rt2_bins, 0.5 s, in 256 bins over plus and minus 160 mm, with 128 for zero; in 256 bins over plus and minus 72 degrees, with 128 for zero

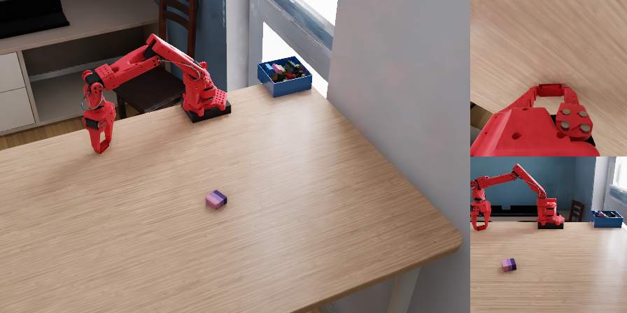R -264 -29 18, 2 0 -100, -79 -61 -1, 31. Camera -429 -1102 857, 32 70 -64, 91 -41 0

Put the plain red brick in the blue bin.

0 159 84 172 128 129 132 255
